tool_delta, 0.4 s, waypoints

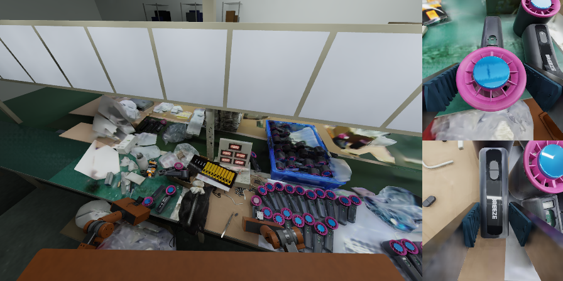R 229 796 276, 10 86 49, 98 0 -19, 34. L -352 790 369, 30 70 64, 90 0 -43, 69. Base. Camera 821, 0 66 75, 100 0 0

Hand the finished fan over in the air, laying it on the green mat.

R537492432506500490466 L516516433494499504499 B500500501
